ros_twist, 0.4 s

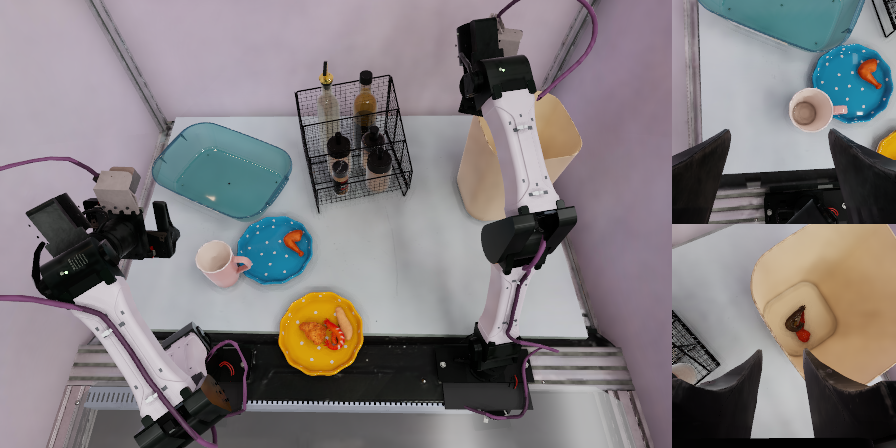R 452 -306 325, 65 -42 -64, -45 -88 13, 35. L 186 354 290, 81 -7 -58, -8 -100 1, 86. Camera -198 -23 943, 52 4 -86, 1 -100 -4

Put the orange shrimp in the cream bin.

right_twist: {linear: {x: -0.039, y: 0.136, z: -0.038}, angular: {x: 0.01, y: 0.21, z: 0.32}}
right_gripper: {position: 0.034}
left_twist: {linear: {x: 0.000, y: 0.000, z: 0.000}, angular: {x: 0.00, y: 0.00, z: 0.00}}
left_gripper: {position: 0.086}
